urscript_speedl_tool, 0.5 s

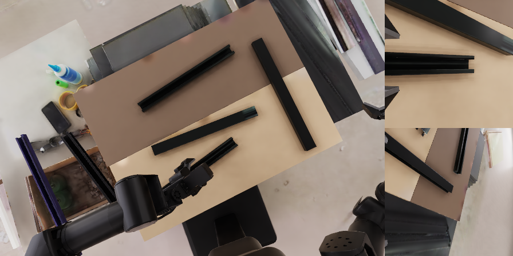R 491 702 144, -63 58 52, 64 0 77, 107. L -4 834 -109, 40 87 30, 59 0 -80, 62. Camera 919, -3 100 4, 100 3 0

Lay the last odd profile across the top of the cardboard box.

speedl(in_tool([0.000, 0.000, 0.000, 0.00, 0.00, 0.00]), a=5) # right
rq_move(0) # right
speedl(in_tool([-0.020, 0.000, 0.029, 0.00, 0.00, 0.00]), a=5) # left
rq_move(95) # left
